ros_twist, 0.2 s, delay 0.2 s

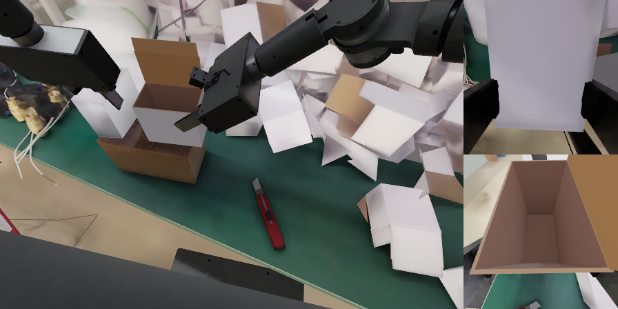R 437 158 245, -4 74 -67, 100 6 0, 69. L 431 342 243, 27 0 -96, 2 -100 1, 59. Base. Head 12 58. Camera 150 17 562, 54 10 -84, 20 -98 1

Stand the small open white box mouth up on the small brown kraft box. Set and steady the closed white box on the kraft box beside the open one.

right_twist: {linear: {x: 0.026, y: 0.048, z: 0.001}, angular: {x: 0.00, y: 0.00, z: -0.08}}
right_gripper: {position: 0.066}
left_twist: {linear: {x: 0.000, y: -0.005, z: -0.039}, angular: {x: -0.01, y: -0.01, z: -0.01}}
left_gripper: {position: 0.058}
cmd_vel: {linear: {x: 0.000, y: 0.000}, angular: {z: 0.00}}
head: {pan: 0.00, tilt: 0.00}
